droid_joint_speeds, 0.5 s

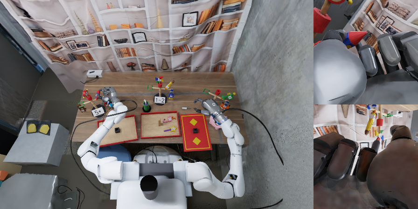R joints -82 -43 32 -112 -8 36 21, 462 -279 327, 39 65 -65, -86 1 -51, 31, tips -38 -144 234, -36 -183 233, -9 -140 134, 11 -142 126, 27 -153 114. L joints 30 50 37 -109 130 -32 -63, 616 442 269, 16 98 14, 99 -16 -2, 24, tips -39 152 226, -39 185 227, -13 148 138, 9 151 137, 24 157 120. Camera -110 -33 1416, 47 2 -88, 0 -100 -2

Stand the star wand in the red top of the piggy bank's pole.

[0.00, 0.00, 0.00, 0.00, 0.00, 0.00, 0.00, 0.66, 0.000, 0.000, 0.000, 0.000, 0.000, 0.000, 0.000, 0.000, 0.000, 0.000, 0.000, 0.000, 0.000, 0.000, 0.000, 0.01, 0.01, -0.01, -0.02, 0.00, 0.00, 0.00, 0.58, -0.005, -0.010, 0.003, -0.003, 0.009, 0.002, 0.000, 0.000, 0.000, 0.000, 0.000, 0.000, 0.000, 0.000, 0.000]
